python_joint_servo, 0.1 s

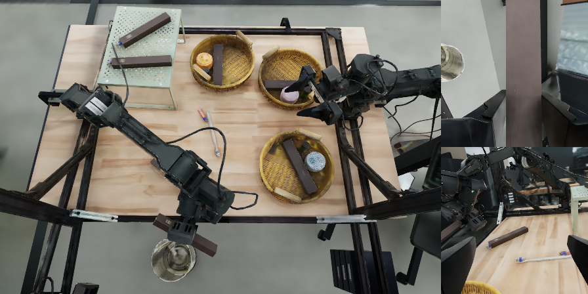R joints 6 7 2 5 -12 9, -62 -222 200, -31 95 1, 94 31 -16, 81. L joints -36 143 129 -55 39 -33, -417 80 110, -67 14 -73, -71 14 69, 27. Camera -438 -11 854, 34 0 -94, 0 -100 0
right.servo_j([0.109, 0.122, 0.031, 0.088, -0.216, 0.163])
right.gripper.move(0.081)
left.servo_j([-0.636, 2.490, 2.253, -0.966, 0.680, -0.569])
left.gripper.move(0.027)

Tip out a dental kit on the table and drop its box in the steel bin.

left.servo_j([-0.682, 2.508, 2.255, -0.964, 0.724, -0.813])
left.gripper.move(0.022)
